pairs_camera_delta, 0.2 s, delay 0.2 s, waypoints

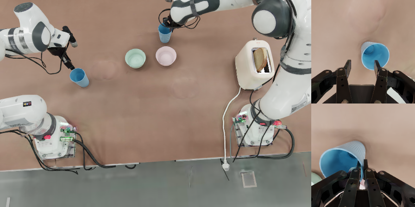R 93 -428 1167, -15 30 94, 99 -2 16, 4. L -441 -201 1038, 10 42 90, 55 73 -40, 50. Camera 1079, -1 -29 -96

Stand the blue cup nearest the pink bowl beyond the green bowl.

R: position x=+1 y=+1 z=+0 rotation rx=+0.0 ry=+0.1 rz=-0.3 grip=+40 | L: position x=+0 y=+8 z=+19 rotation rx=+0.2 ry=-0.1 rz=-0.3 grip=+1
